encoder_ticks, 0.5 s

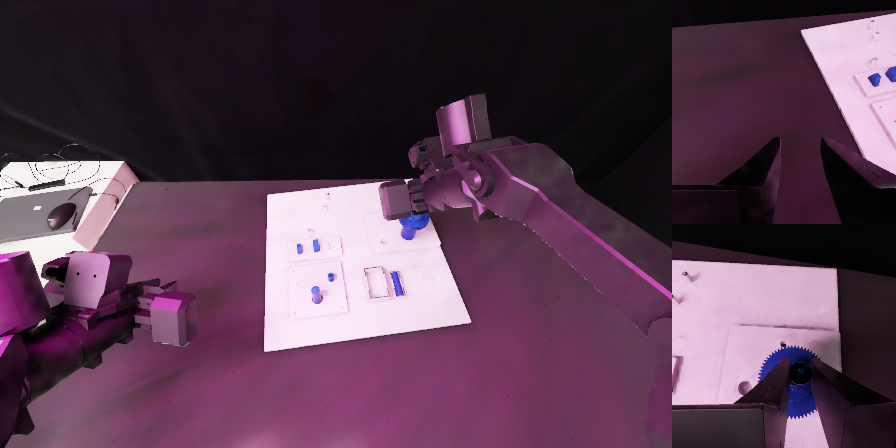R joints 11 122 110 -41 0 0, 547 -146 143, 59 11 -80, 19 -98 0, 11. L joints 10 73 51 -19 14 13, 370 272 161, 76 -12 -64, -16 -99 0, 25. Camera 185 7 548, 60 1 -80, -1 -100 -3
2174,3434,3297,1586,2047,2048,11,2160,2877,2625,1826,2210,2193,25

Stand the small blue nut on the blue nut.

2176,3432,3280,1602,2050,2053,0,2160,2877,2625,1826,2210,2193,26
